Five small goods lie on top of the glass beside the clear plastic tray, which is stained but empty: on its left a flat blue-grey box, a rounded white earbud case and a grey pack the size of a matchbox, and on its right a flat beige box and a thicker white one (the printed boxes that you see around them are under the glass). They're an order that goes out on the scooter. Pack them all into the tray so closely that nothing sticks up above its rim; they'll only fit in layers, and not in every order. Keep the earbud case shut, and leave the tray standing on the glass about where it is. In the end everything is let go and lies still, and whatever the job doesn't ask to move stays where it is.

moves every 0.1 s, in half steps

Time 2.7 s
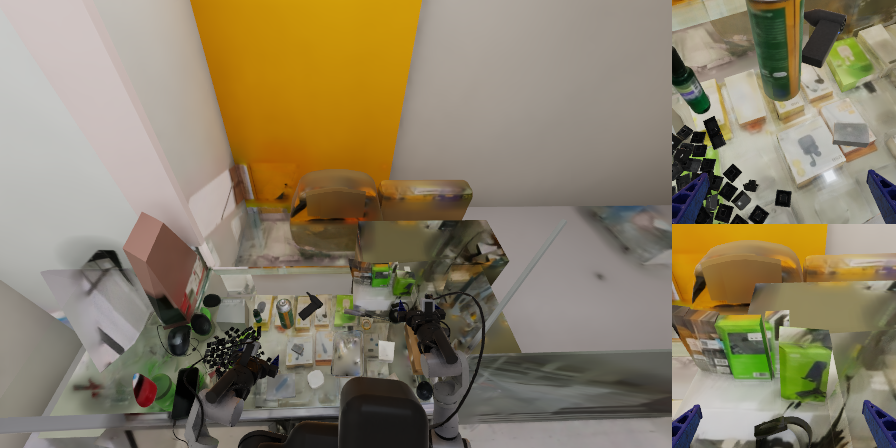C545 R578742390492531595600501508104e585760276 L439769350524557578595503468104e415743235

L521506494490508508481
L542514487483516516481
L559512487480524519489
L561514486477524518500
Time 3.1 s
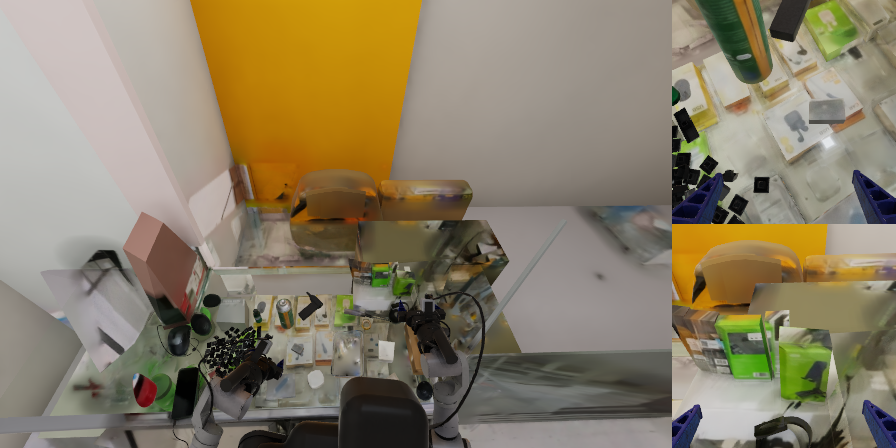C545 R578742390492531595600501508104e585760276 L447772347526570567590508457085e409741245

L559512487478524520500
L559514485476524520500
L561514486476524520500
L559514487478524520500
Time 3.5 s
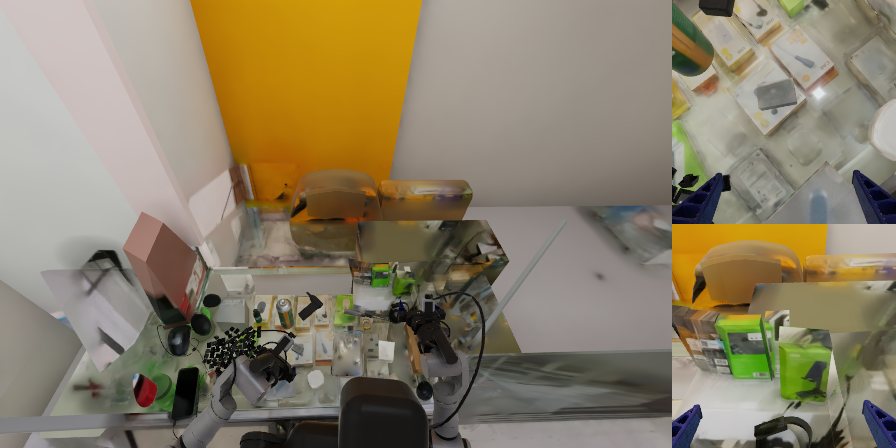C545 R578742390492531595600501508104e585760276 L460775344524584548580511441085e405738267

L559514485478524520500
L557516486476524520500
L557516486476524520500e526462619
L559514487475524519500e534458613
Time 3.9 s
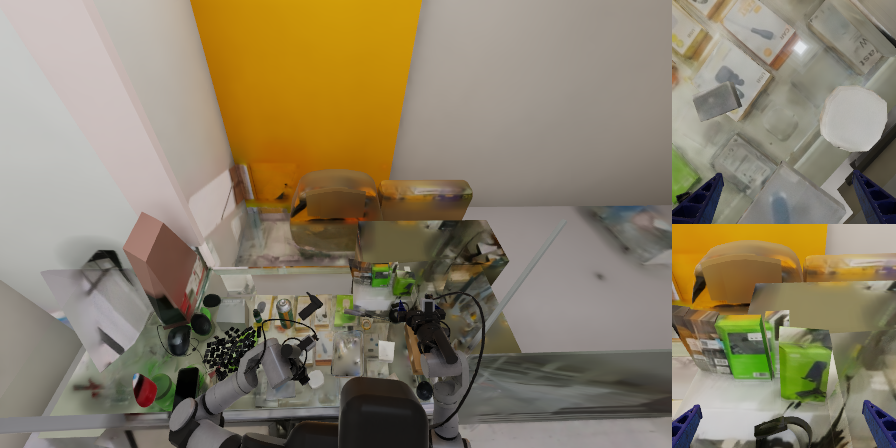C545 R578742390492531595600501508104e585760276 L472779340518594528567509426085e410733290

L553516487477524522500
L555516487478522520500
L533508491487514512500e535474555
L526510494489512511500e525466546
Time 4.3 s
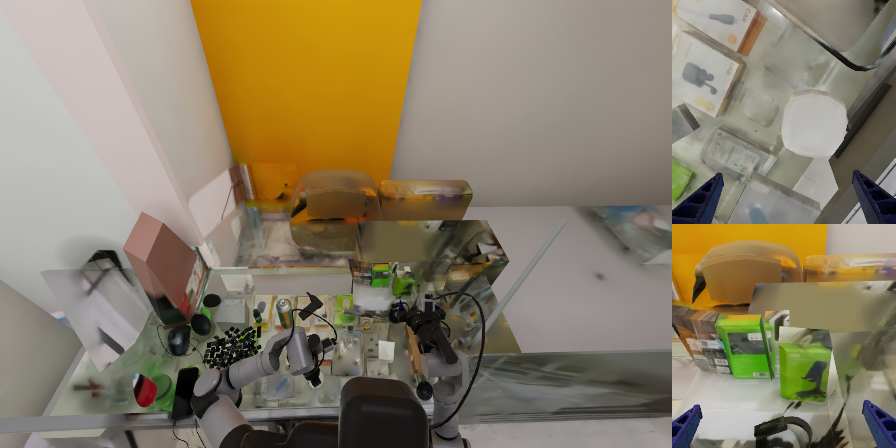C545 R578742390492531595600501508104e585760276 L481782337510599513555506417085e420730306

L526516494486512512500
L529516493486512512500
L517510495490508508500e525476531
L512512497493506505500e507468523
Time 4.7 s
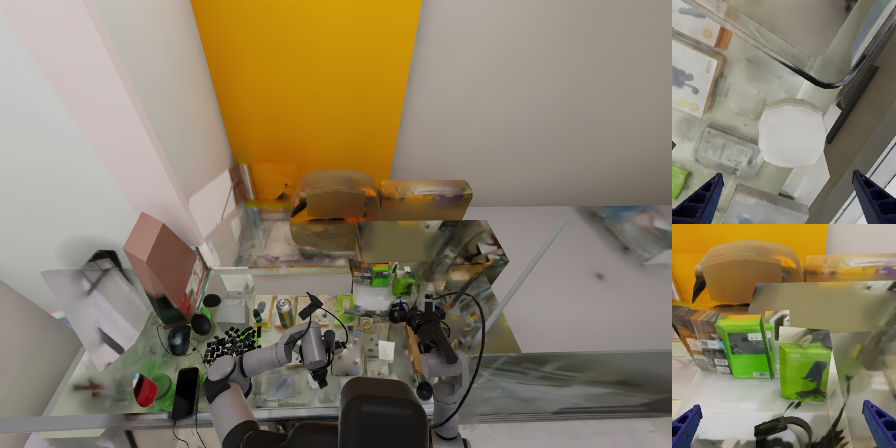C545 R578742390492531595600501508104e585760276 L485784336504600504549502413085e426726313

L505514502498504505500
L506514498497504503500
L506512498e503476514
L504510500496502501500e500466517
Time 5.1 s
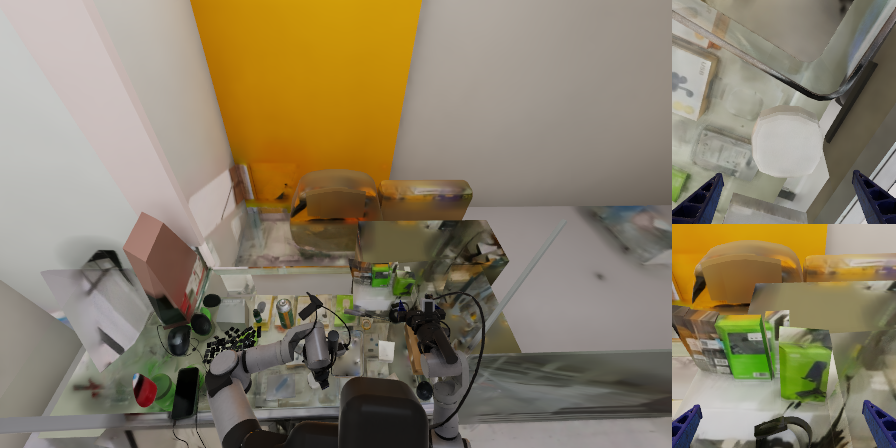C545 R578742390492531595600501508104e585760276 L487787335502600502547500412085e428723315

L501508502
L503508501497502503500
L506510498
L504506499e503470514
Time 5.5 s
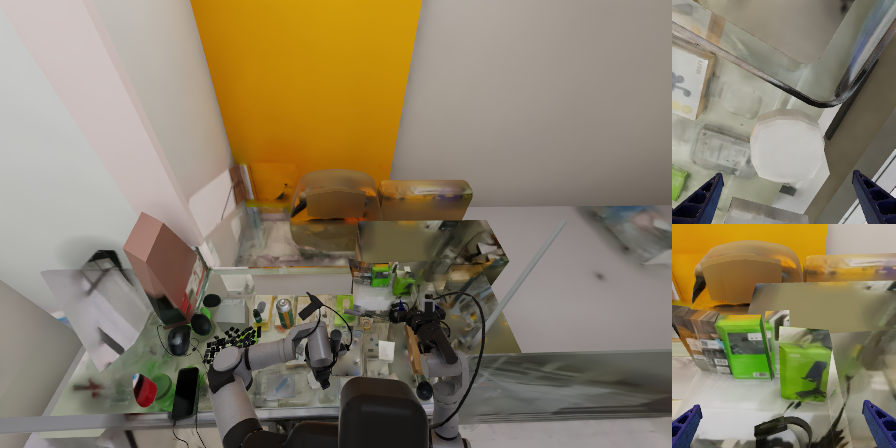C545 R578742390492531595600501508104e585760276 L488789335501600500546499411085e429721317

Le498468512
L496500506
hold
hold
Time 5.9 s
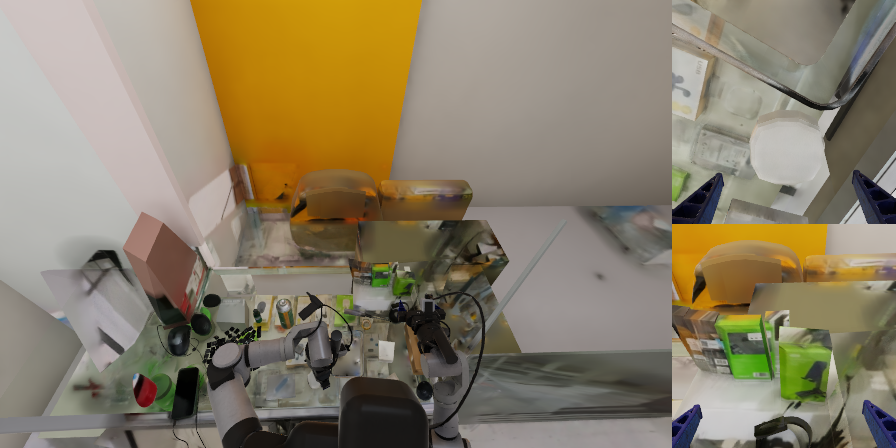C545 R578742390492531595600501508104e585760276 L487789336500600500546500411085e428718318

hold
hold
L494526496500504500494
L489552494500508500494
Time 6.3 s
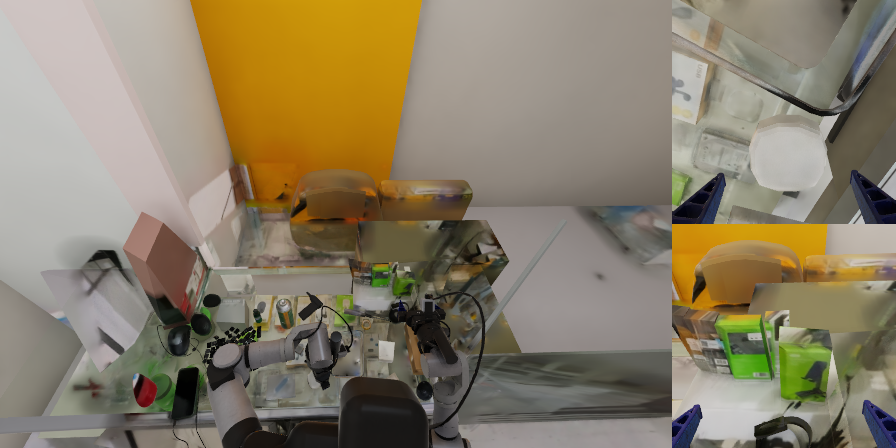C545 R578742390492531595600501508104e585760276 L487792336501600501544500410081e428719317

L487558490499506503500
L496552495
L501530497498502501461
L499510496498502501462e499494503
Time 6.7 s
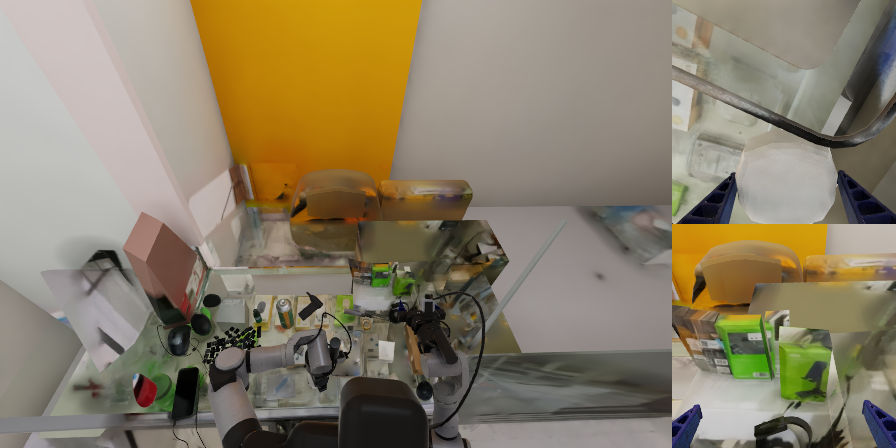C545 R578742390492531595600501508104e585760276 L486801335500600500542500409063e428722316

L500500500499500498475e497490503
L500500500500500500481
L500500500500500500481
L500500500500500500481
L500484500
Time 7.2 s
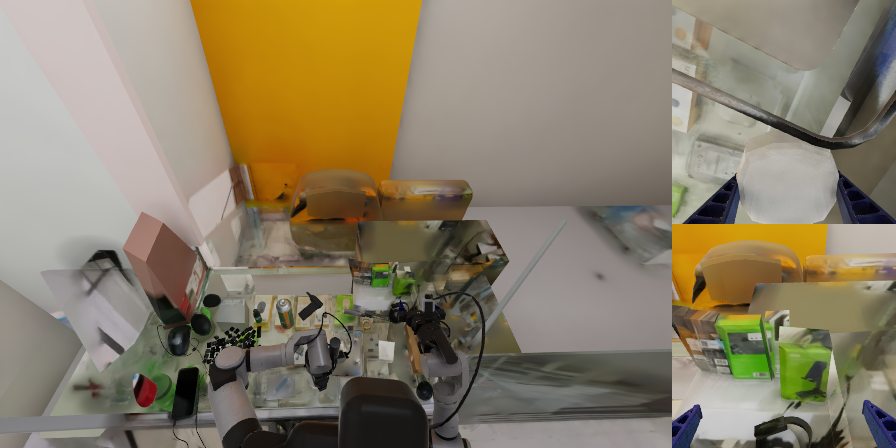C545 R578742390492531595600501508104e585760276 L486800334500600499542500409060e428721316

L500468500
L501438504502492499490
L501416504502482499490
L529420519502478499490
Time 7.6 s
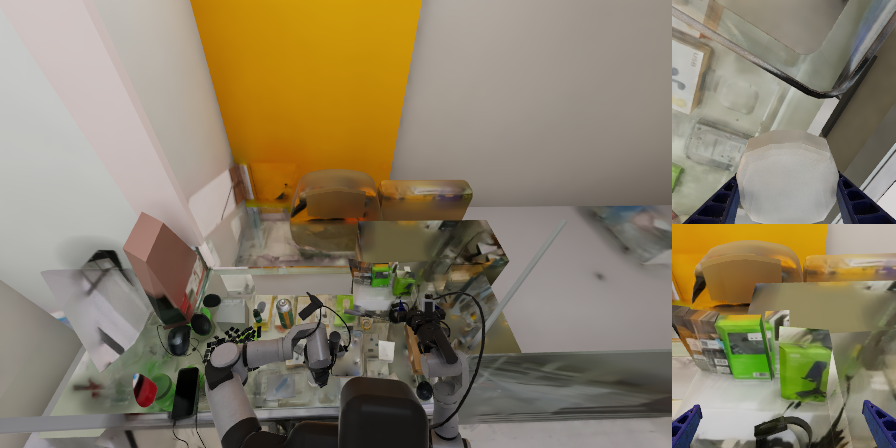C545 R578742390492531595600501508104e585760276 L487788335500600499550499413060e429715318

L554434528502476499490e549454536
L566464532502476499490e562462536
L565490534503480501490
L559504524500482500490
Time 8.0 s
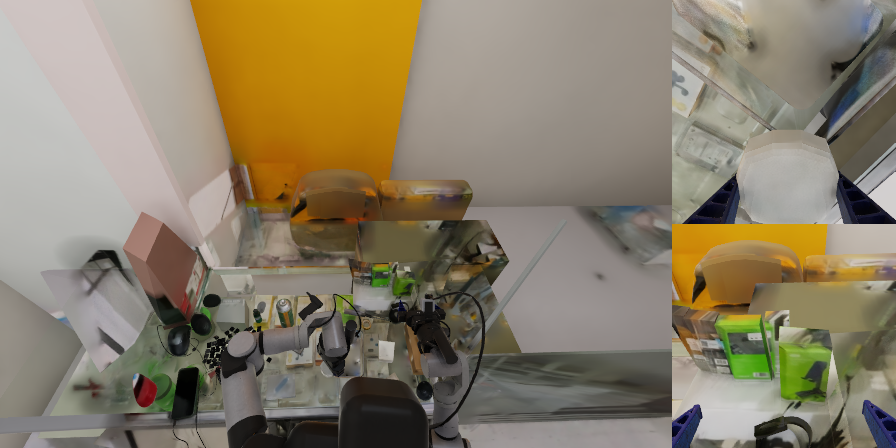C545 R578742390492531595600501508104e585760276 L500781340500600500563500423060e440710325

L553504524500484500490
L548504524501486502490e552482516
L540502520501486502490e546478514
L533500519500490500490
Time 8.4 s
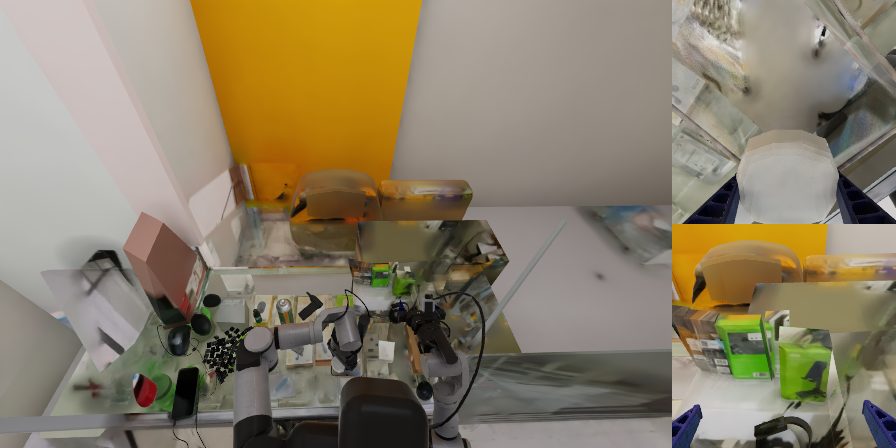C545 R578742390492531595600501508104e585760276 L509782344500600500571500429060e450709327

L524500512500492500490
L521500509500494500490
L518500508500496500490
L514502507500496500490e517484504
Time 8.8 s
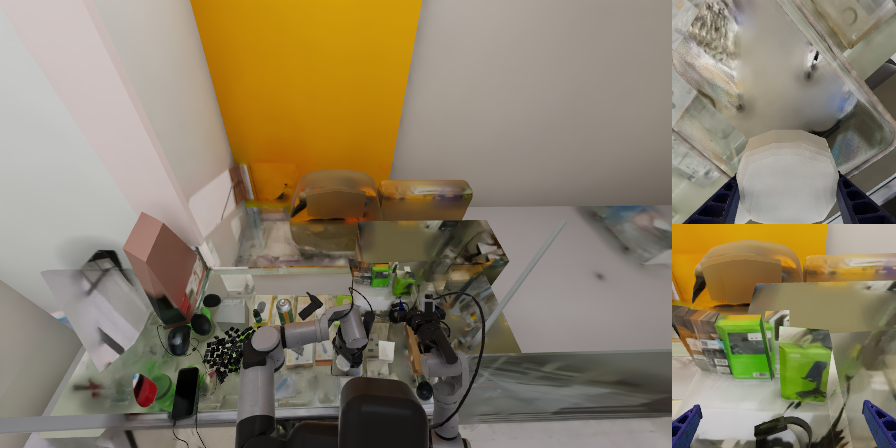C545 R578742390492531595600501508104e585760276 L513782346500600499573499432060e455708328

L511500506500496500490e512480504
L510500509
L511500506502496499490
L510500504
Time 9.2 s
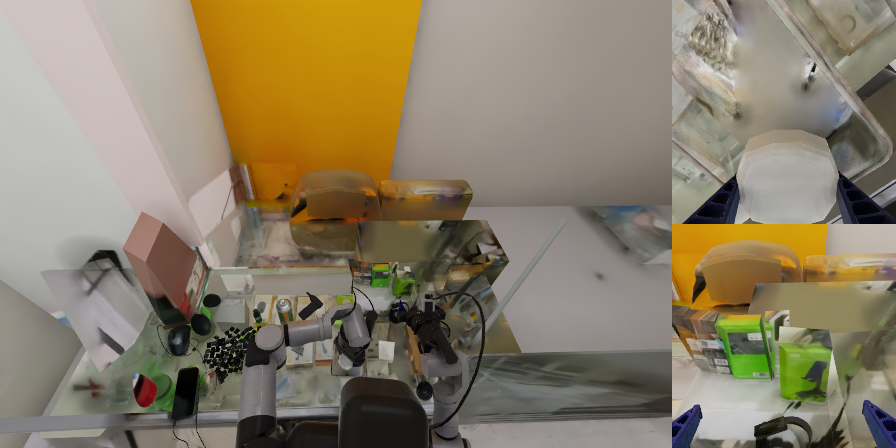C545 R578742390492531595600501508104e585760276 L515783347500600500575500434060e457707328

L510500504500498500490
L509500505
L503500503
hold
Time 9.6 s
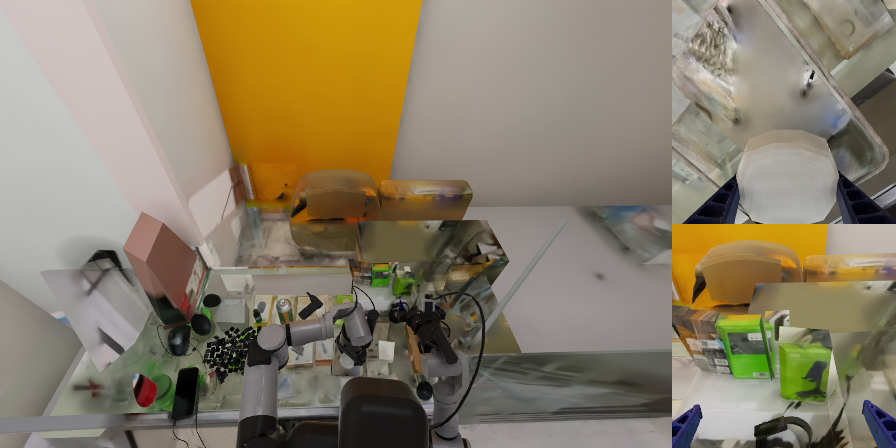C545 R578742390492531595600501508104e586760276 L516783348500600500576500435060e458707328

hold
hold
R484500483493490494489 L501524497500496500490
R471502464486478486489 L500548494500494500490
R465496456484472483494e565474511 L497566493
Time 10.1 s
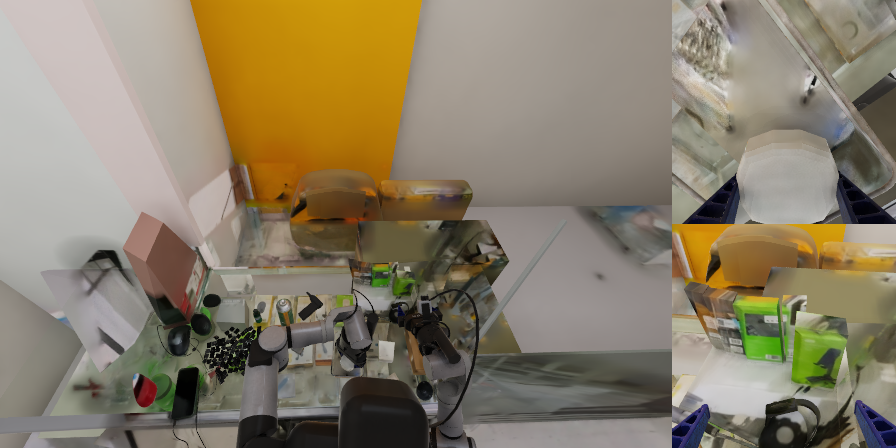C545 R573743385484538591598496519094e590758277 L517789347500600500577500436060e458709328

R464496454484472483500e562470516 L499570498
R479496474491484488500 L497544499
R477496475491484488500 L497528499
R466500458485474484500 L501528502
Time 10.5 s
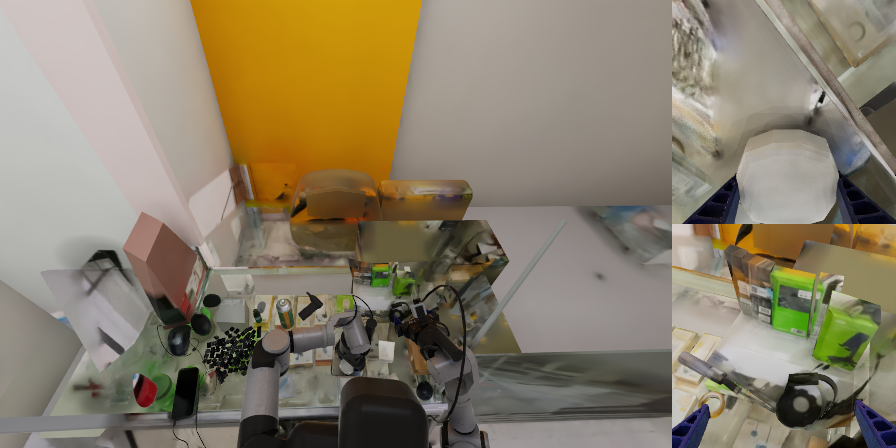C545 R567743377474549583593490535093e599753280 L517798347500600500577500437060e459714327

R462496453484470483500 L499522498500500500514
R464498454484472483500 L497506499500500500507
R463508457484472481500e551452525 L500482500
R464518458484470481500e556448521 L500466500
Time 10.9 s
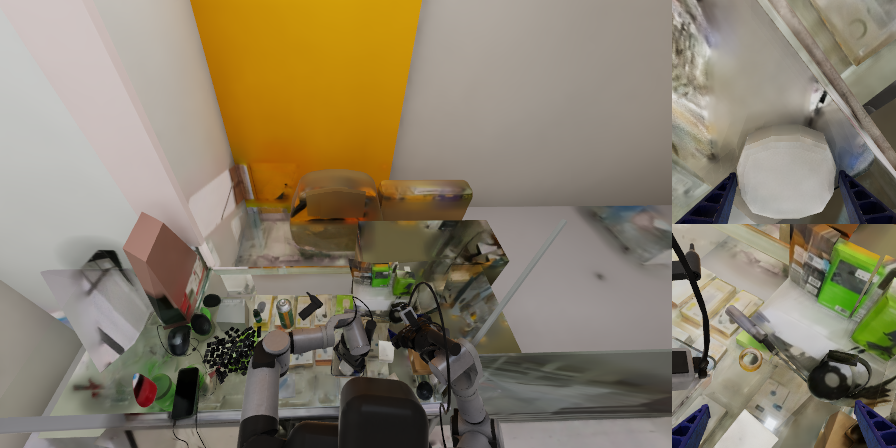C545 R559745367464563569581484556093e606746286 L516797347500600500577500437067e459714327

R477532470484474483500 L500444504
R486538480486478486500 L497430503
R490536485487482488500e533468502 L500432504502498499500
R495538493488482487500e540460503 L474450510502496499500
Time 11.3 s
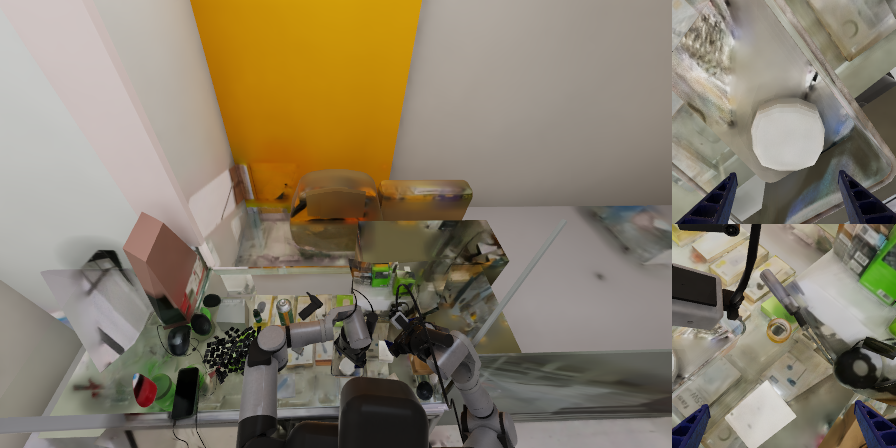C545 R555752363461573556569483570093e612739288 L515785347500600500578500437067e457708328

R501546497488480486500 L449464518500494500500
R501544497487482490500 L445472520500492500500
R500538500487482490500e515472511 L445488518500494500500
R500540500487482488500e517466515 L436502519500494500500
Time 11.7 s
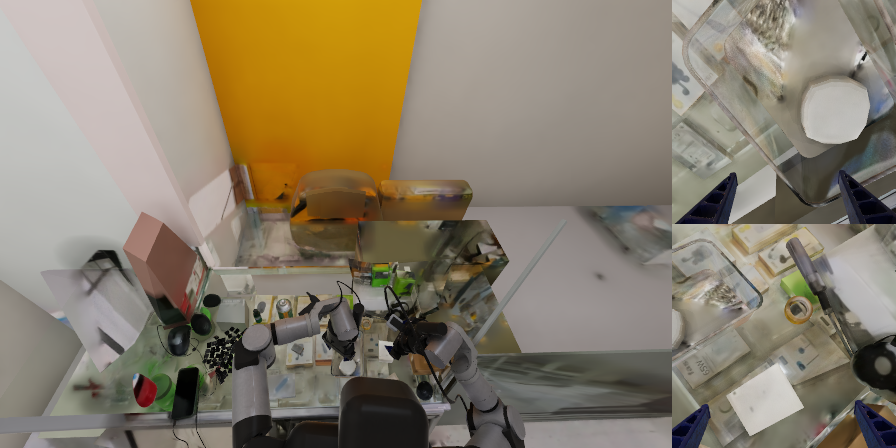C545 R555761362460581543557485581093e615734290 L504781352500600500581500441067e447705327

R502542499488482487500 L433508520500494500500
R501542497488482487500 L433508520500494500500
R500542500487482488500 L434508522500492500500
R497542499487480488500e496476523 L434508522500492500500
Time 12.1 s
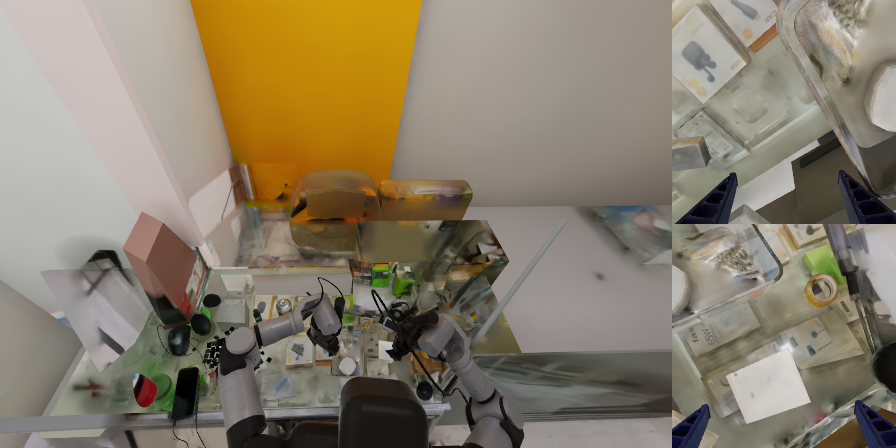C545 R555770362463588530543488589093e614731294 L490782356500600500583500445067e437705325

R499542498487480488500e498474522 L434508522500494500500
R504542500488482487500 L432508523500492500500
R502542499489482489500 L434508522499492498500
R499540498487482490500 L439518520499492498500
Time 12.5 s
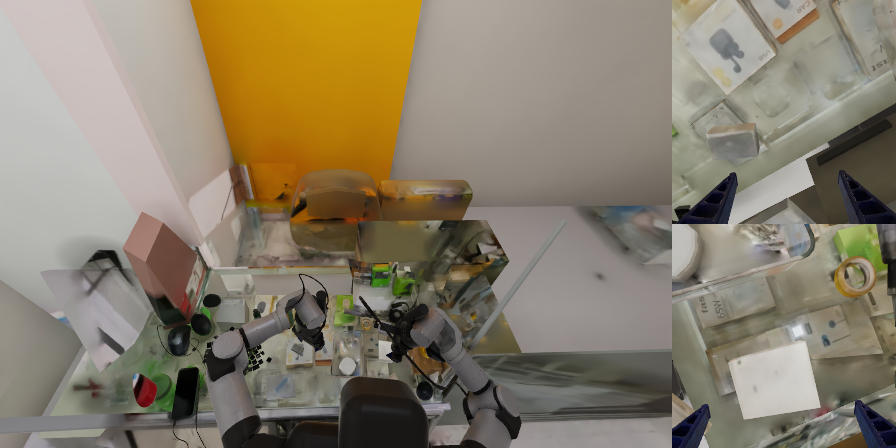C545 R555778361467593518529492595093e612728299 L476784361500600500586500448067e430704322

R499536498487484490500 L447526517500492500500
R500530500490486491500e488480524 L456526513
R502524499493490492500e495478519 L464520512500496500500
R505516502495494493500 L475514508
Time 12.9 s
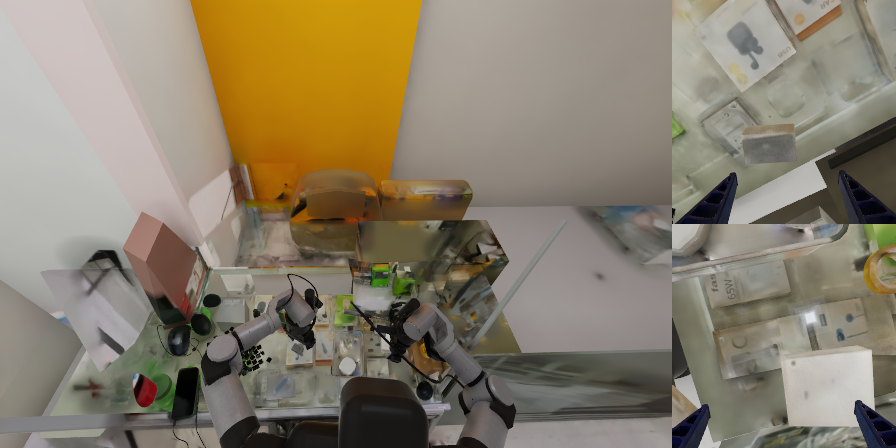C545 R556784361471595509520497598093e609725303 L468788363501600500587499451067e426706320

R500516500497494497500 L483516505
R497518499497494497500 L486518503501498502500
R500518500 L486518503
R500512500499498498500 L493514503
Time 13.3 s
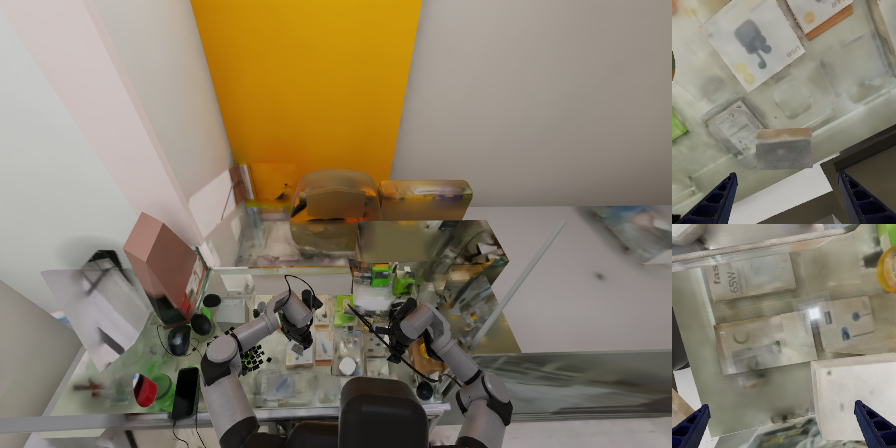C545 R556787361473596506517499599093e607725304 L466791364500600500588500452067e426707319

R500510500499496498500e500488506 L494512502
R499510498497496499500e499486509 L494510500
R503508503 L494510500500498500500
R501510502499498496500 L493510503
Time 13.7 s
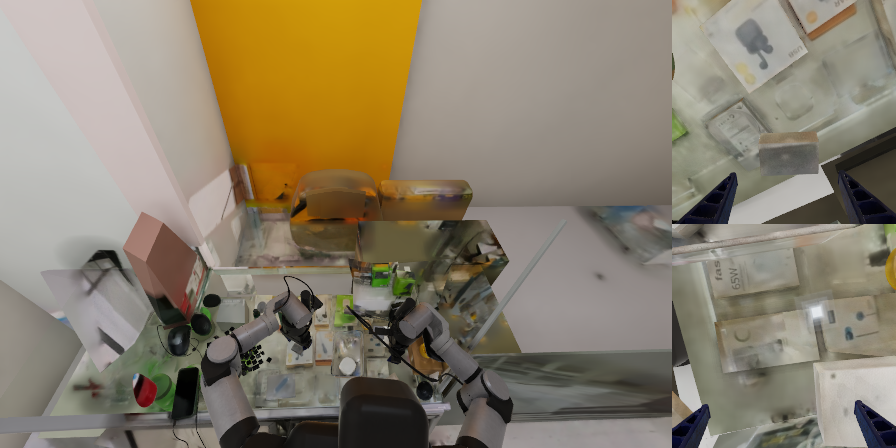C545 R556789361474596504515500599093e607724305 L465793365500600500588500453067e426708319

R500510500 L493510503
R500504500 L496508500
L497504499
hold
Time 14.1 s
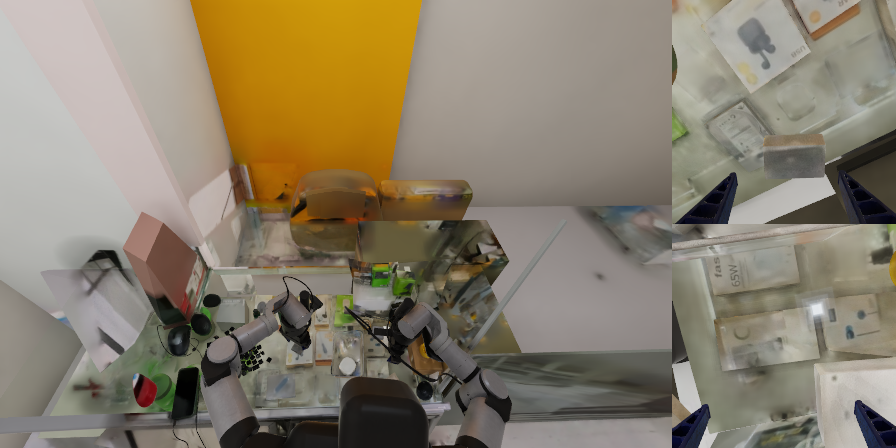C545 R556790361475597504514500599093e606724306 L464794365500600500588500453067e425708319

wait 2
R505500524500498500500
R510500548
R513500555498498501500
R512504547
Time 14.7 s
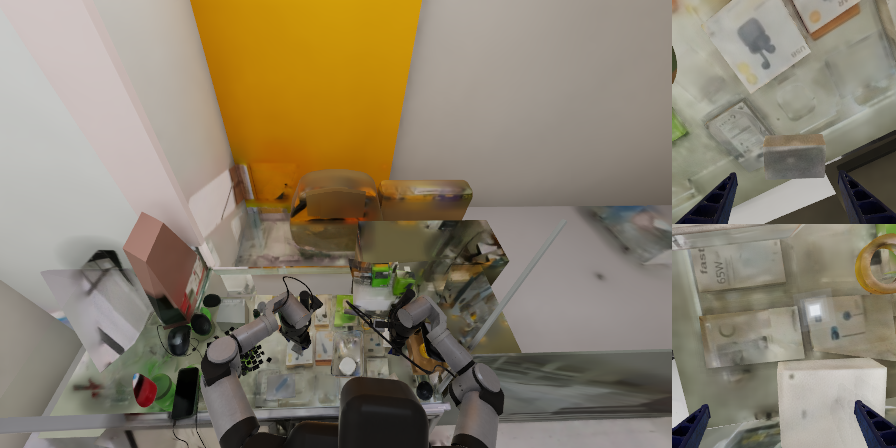C545 R558791370474597502511500599093e601722310 L464794365500600500588500453067e425708319

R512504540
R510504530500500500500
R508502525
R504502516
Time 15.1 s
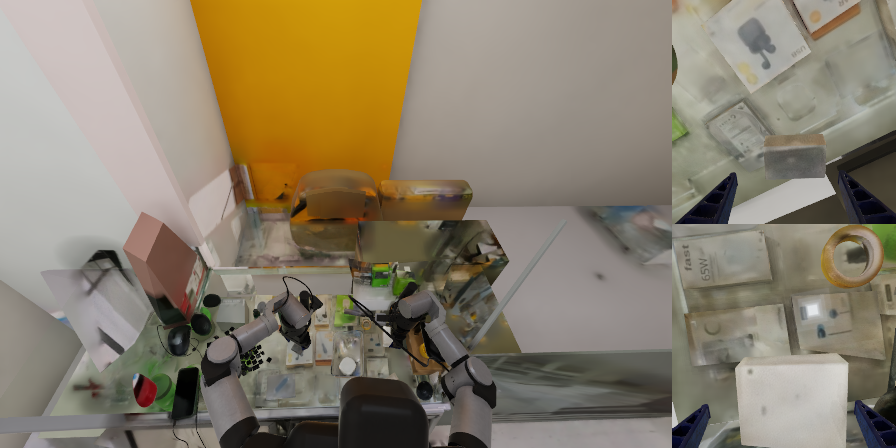C545 R560791376474597502511501599093e597720313 L464794365500600500588500453067e425708319

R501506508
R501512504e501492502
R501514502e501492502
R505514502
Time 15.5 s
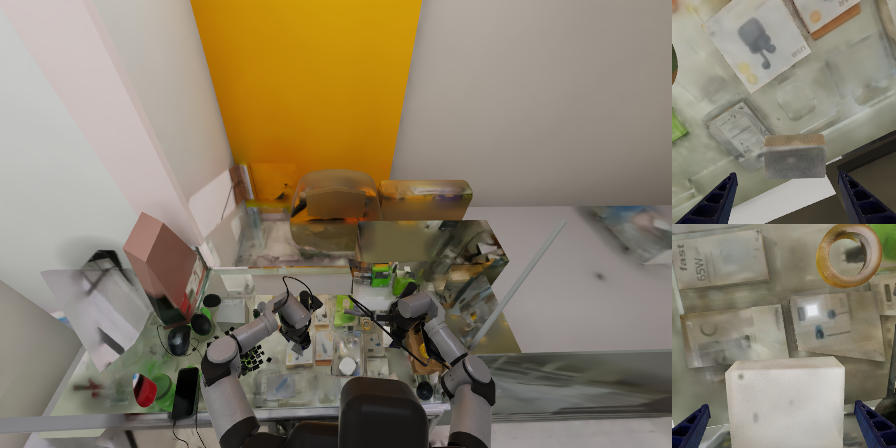C545 R560794376474597502511500599093e596719314 L464794365500600500588500453067e425708319

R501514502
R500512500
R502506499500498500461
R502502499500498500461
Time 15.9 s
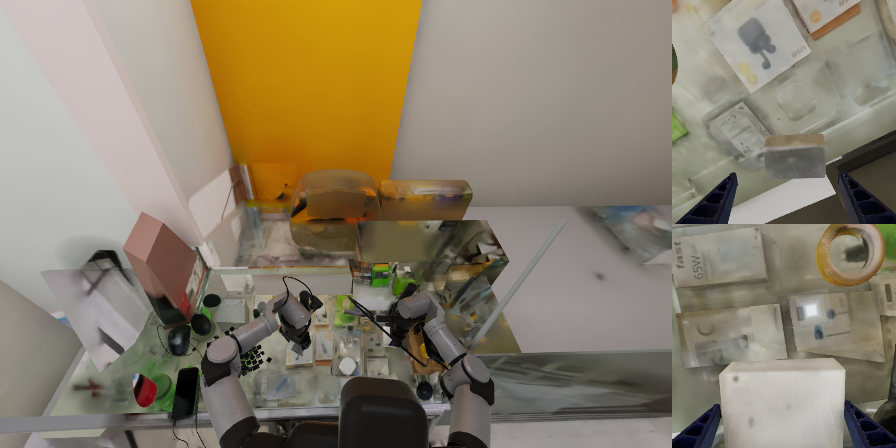C545 R560795377474597502510500599074e595719314 L464794365500600500588500453067e425708319

R500502500500500500476
R500502500500500500487
R500502500500500500487
R500502500500500500487
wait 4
R500484500
R500466500
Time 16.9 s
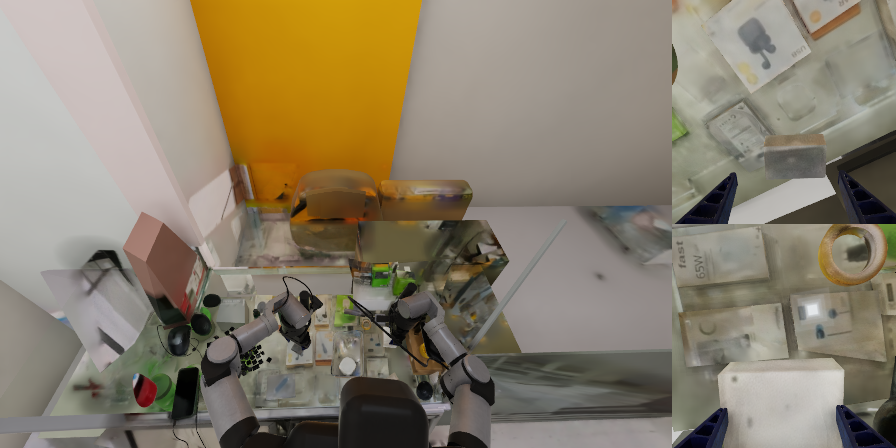C545 R560794376474597502510501599068e596719314 L464794365500600500588500453067e425708319

R499446503500514500490
R500440504500530500490
R493438505503534501490
R488440503503534501490
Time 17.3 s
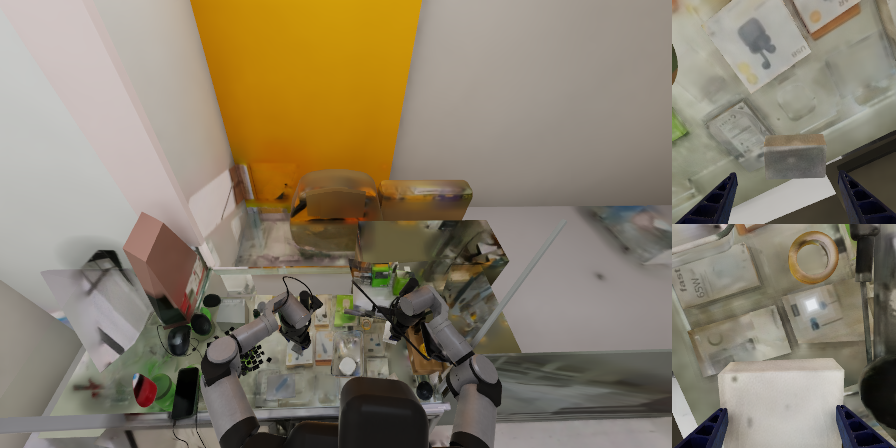C545 R559782377475597507532501595068e599715314 L464794365500600500588500453067e425708319

R473452498502532499490
R461464494502532499490
R448480488502532499490
R445492487502534499490
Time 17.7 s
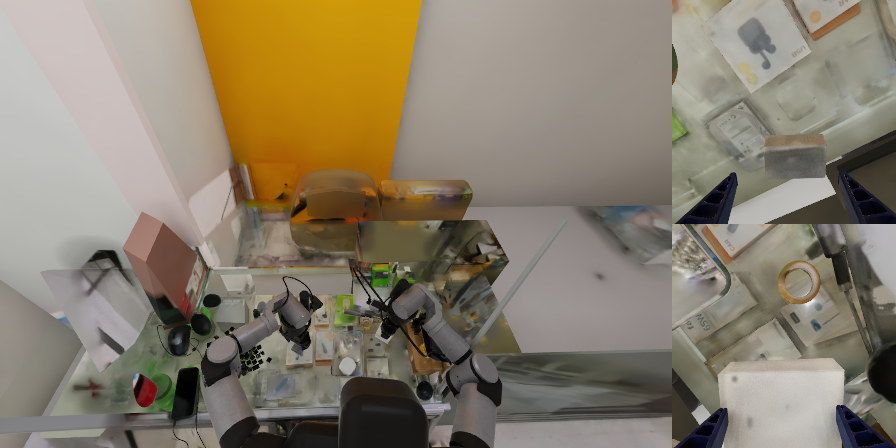C545 R551777375479597514556500583068e598715314 L464794365500600500588500453067e425708319

R443500486500532500490
R445500487500532500490
R445500487500534500490e477496511
R445500487500534500490e475494512
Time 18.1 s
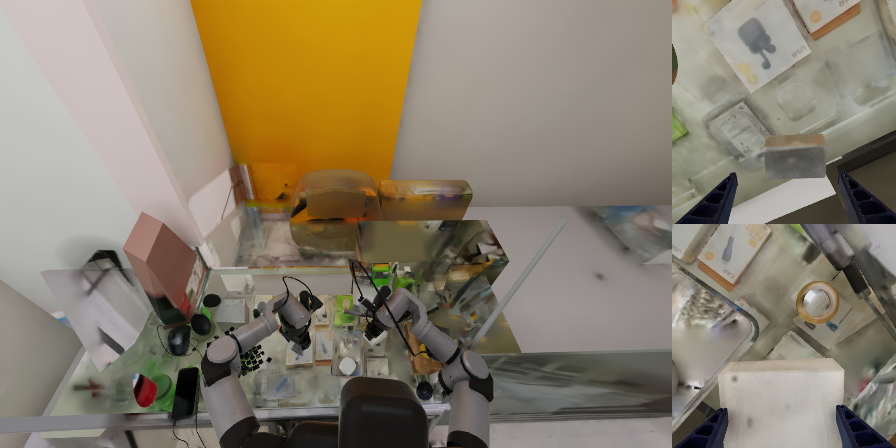C545 R540777373483597519577501564068e593716316 L464794365500600500588500453067e425708319

R445500487502532499490
R445500485502532499490
R445500485500532500490
R447500487500532500490
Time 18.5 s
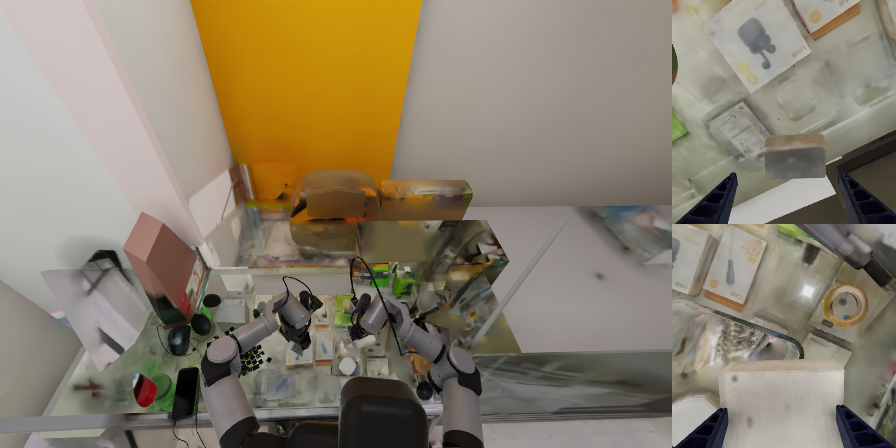C545 R529778370489597523590500543068e585716318 L464794365500600500588500453067e425708319

R470500495502518499490
R474500495502516499490e481486507
R472500494500522500490e478482509
R469498493500518500490
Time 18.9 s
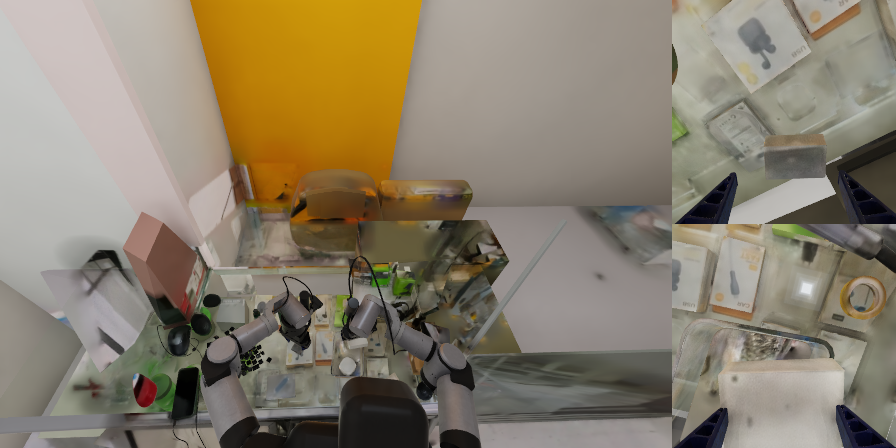C545 R523778368492597525596500529068e580715320 L464794365500600500588500453067e425708319

R481498495500512500490
R485500495500510500490
R486500497500510500490
R486500497499510498490e485484506
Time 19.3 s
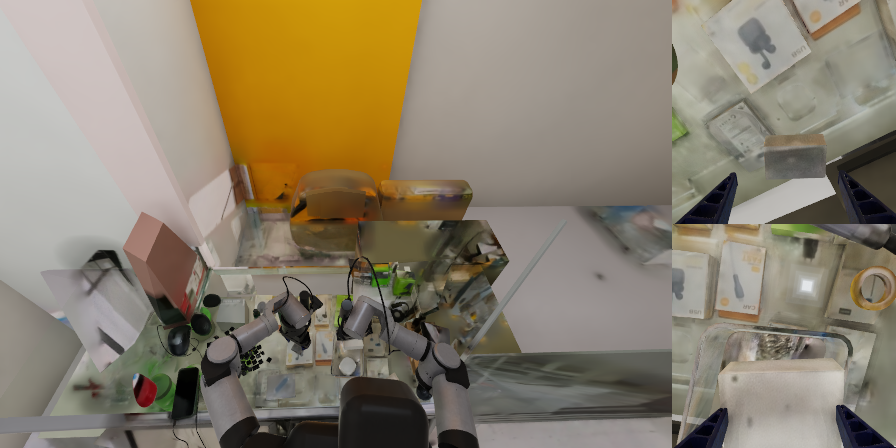C545 R519778367494597525598501520068e576715320 L464794365500600500588500453067e425708319

R487498499501510497490e488480507
R487498501502508499490
R486500497500508500490
R490500497500506500490
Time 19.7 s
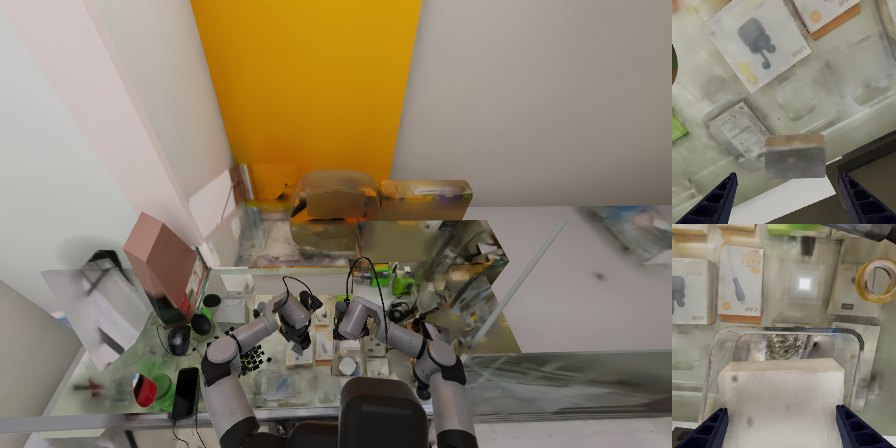C545 R516778367496597525599500514068e573713321 L464794365500600500588500453067e425708319

R496498500
hold
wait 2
R500520504500504500490 L506506498
R499544507500506500490 L509514496500498500500
